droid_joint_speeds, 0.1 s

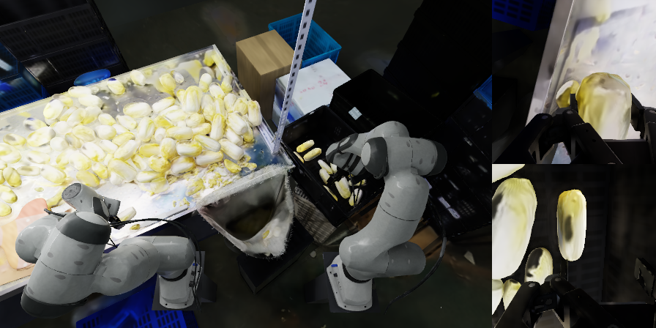R joints -5 30 0 -135 26 153 -62, 448 -381 -61, -14 22 -97, -54 80 26, 72. L joints 0 -20 65 -163 35 148 81, 189 650 79, 1 -3 -100, 73 68 -1, 52. Camera -174 44 1228, 50 3 -87, 1 -100 -3

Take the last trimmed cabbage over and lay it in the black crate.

[0.12, -0.40, -0.06, -0.13, -0.12, -0.24, 0.22, 0.18, -0.11, -0.25, -0.19, -0.03, -0.26, -0.36, -0.17, 0.87]
